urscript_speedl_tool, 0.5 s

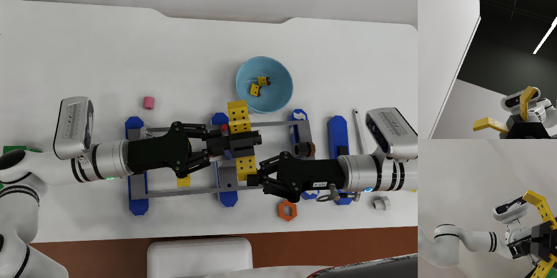R 164 548 75, -98 17 -4, 8 62 78, 6. L 100 541 125, 94 -31 13, 2 -33 -94, 22. Camera 892, 16 96 23, 99 -17 0

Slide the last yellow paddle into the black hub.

speedl(in_tool([-0.002, 0.001, -0.058, -0.01, 0.00, 0.00]), a=5) # right
rq_move(197) # right
speedl(in_tool([0.000, 0.001, 0.001, 0.00, 0.00, 0.00]), a=5) # left
rq_move(255) # left
